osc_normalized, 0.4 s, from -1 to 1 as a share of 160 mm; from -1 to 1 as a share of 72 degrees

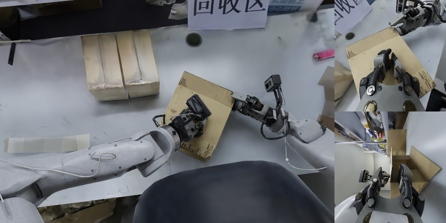R 411 -206 112, 60 80 0, 0 0 -100, 45. L 357 -103 135, 43 -75 -49, -87 -49 -1, 0. Camera 191 34 969, 22 -3 -97, -12 -99 0

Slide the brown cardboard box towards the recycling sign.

[0.002, 0.000, 0.001, -0.001, -0.002, -0.001, 1.00, 0.000, 0.000, 0.000, 0.000, 0.000, 0.000, 1.00]
